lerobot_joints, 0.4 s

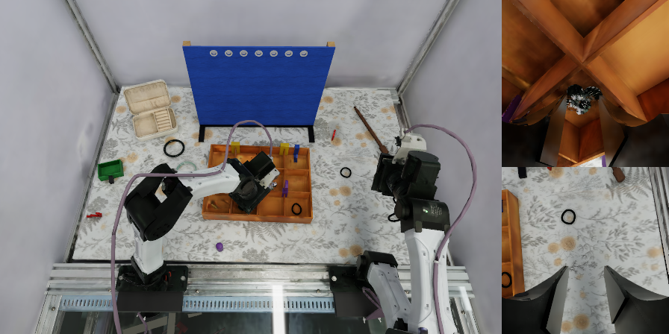R joints -8 41 49 -45 0 0, 228 -336 223, 80 -11 -60, -14 -99 -1, 41. L joints -50 108 67 -35 1 -5, 230 41 21, 18 -17 -97, -70 -71 -1, 37. Camera -176 25 981, 50 0 -87, 0 -100 0
{"right_j1.pos": -8.0, "right_j2.pos": 41.3, "right_j3.pos": 49.2, "right_j4.pos": -45.3, "right_j5.pos": -0.2, "right_j6.pos": 0.0, "right_grip.pos": 44, "left_j1.pos": -49.6, "left_j2.pos": 107.9, "left_j3.pos": 66.8, "left_j4.pos": -35.2, "left_j5.pos": 0.8, "left_j6.pos": -4.7, "left_grip.pos": 41}

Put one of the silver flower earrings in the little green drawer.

{"right_j1.pos": -8.0, "right_j2.pos": 41.3, "right_j3.pos": 49.1, "right_j4.pos": -45.3, "right_j5.pos": -0.2, "right_j6.pos": 0.0, "right_grip.pos": 44, "left_j1.pos": -49.1, "left_j2.pos": 106.3, "left_j3.pos": 70.8, "left_j4.pos": -41.1, "left_j5.pos": 1.2, "left_j6.pos": -4.3, "left_grip.pos": 37}
